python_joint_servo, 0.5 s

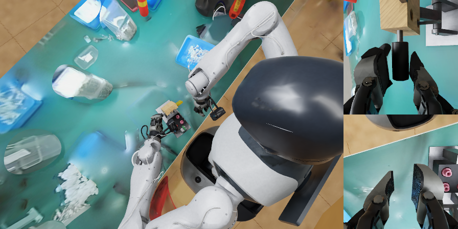R joints 26 -65 -43 -113 -76 -53 -13, 216 -80 188, -39 10 -92, 24 97 0, 23. L joints 23 -29 11 -110 95 1 1, 382 94 175, 44 -74 -51, -63 16 -76, 22. Camera 215 203 1179, 12 -16 -98, -77 -63 1
right.servo_j([0.458, -1.142, -0.750, -1.979, -1.333, -0.930, -0.229])
right.gripper.move(0.023)
left.servo_j([0.407, -0.505, 0.200, -1.911, 1.655, 0.013, 0.025])
left.gripper.move(0.022)

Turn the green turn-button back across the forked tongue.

right.servo_j([0.556, -1.238, -0.867, -1.979, -1.277, -0.807, -0.282])
right.gripper.move(0.022)
left.servo_j([0.560, -0.449, 0.242, -1.953, 1.859, 0.224, -0.011])
left.gripper.move(0.009)
